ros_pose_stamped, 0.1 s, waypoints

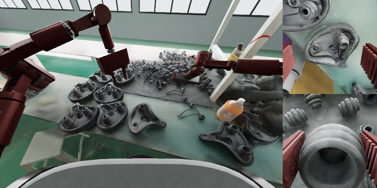R 663 -311 157, 63 -8 -77, -21 -98 -7, 47. L 518 122 293, -15 -16 -98, 71 -70 0, 62. Base. Camera 60 -1 648, 69 0 -72, 0 -100 0
right_pose: {position: {x: 0.6625, y: -0.3107, z: 0.1570}, orientation: {x: 0.934, y: -0.110, z: 0.340, w: 0.004}}
right_gripper: {position: 0.0470}
left_pose: {position: {x: 0.5178, y: 0.1219, z: 0.2934}, orientation: {x: 0.917, y: 0.385, z: -0.099, w: 0.044}}
left_gripper: {position: 0.0622}
base: {forward: 0.0000, left: 0.0000, turn_left: 0.000}

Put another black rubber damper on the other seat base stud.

right_pose: {position: {x: 0.5827, y: -0.2305, z: 0.1570}, orientation: {x: 0.946, y: -0.109, z: 0.305, w: -0.010}}
right_gripper: {position: 0.0250}
left_pose: {position: {x: 0.5180, y: 0.1219, z: 0.2934}, orientation: {x: 0.918, y: 0.383, z: -0.097, w: 0.045}}
left_gripper: {position: 0.0615}
base: {forward: 0.0000, left: -0.0001, turn_left: -0.001}
